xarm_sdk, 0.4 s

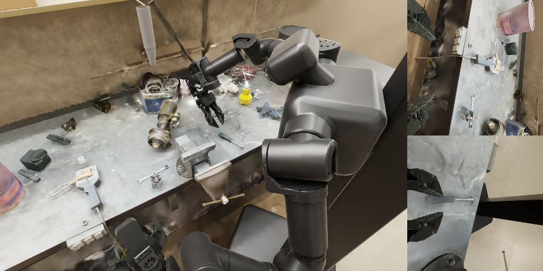R 347 -196 90, -63 17 -76, 27 96 0, 32. L 378 443 137, 75 -31 -59, -38 -93 1, 95. Camera 56 591 826, 31 -65 -70, -90 -43 -1
right.set_servo_cartesian([347.4, -195.7, 89.6, -179.8, -40.4, 164.4])
right.set_gripper_position(289)
left.set_servo_cartesian([378.1, 442.8, 137.4, 179.2, -54.0, -21.7])
left.set_gripper_position(850)

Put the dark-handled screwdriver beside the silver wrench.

right.set_servo_cartesian([340.8, -208.2, 79.5, -179.7, -40.4, 167.4])
right.set_gripper_position(325)
